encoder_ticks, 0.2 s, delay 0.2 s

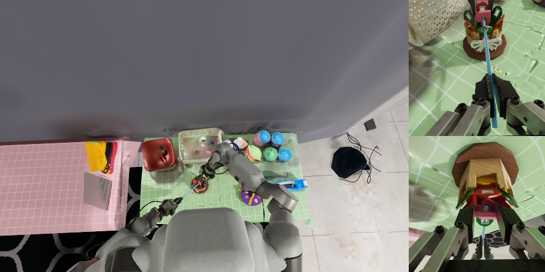R joints -34 72 -24 67 153 -8 75, 333 25 74, -34 42 -84, -78 -62 0, 29. L joints 84 -43 7 -88 -16 -13 12, 243 135 69, 49 -62 -62, -78 -62 0, 4. Camera 69 -4 1486, 36 0 -93, -4 -100 -1
1658,2870,1779,2806,3790,1953,2896,29,3009,1554,2132,1044,1871,1902,2181,4

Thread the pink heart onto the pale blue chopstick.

1658,2870,1779,2806,3790,1953,2896,1,2986,1532,2139,1044,1879,1929,2182,0
